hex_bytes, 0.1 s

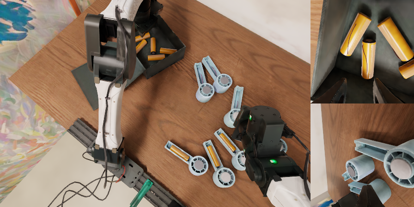R 273 584 177, 22 65 73, -18 76 -62, 0. L -61 608 501, -10 99 11, 79 15 -60, 28. Camera 704, -1 94 33, 100 1 0

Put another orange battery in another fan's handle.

80286A85C800800800FFF81081389E80C807809B49
